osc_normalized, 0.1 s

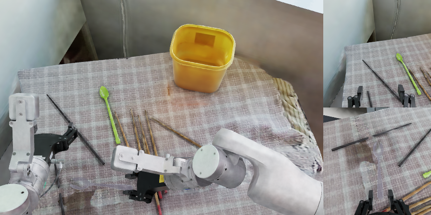R 351 92 47, 16 67 -73, 97 -23 0, 29. L 468 241 146, 81 -9 -58, -13 -99 -3, 70. Camera 140 52 853, 44 -6 -90, -14 -99 0

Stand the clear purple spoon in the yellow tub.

[0.004, 0.009, -0.013, 0.000, 0.000, 0.000, 0.18, 0.000, 0.000, 0.000, 0.000, 0.000, 0.000, -1.00]
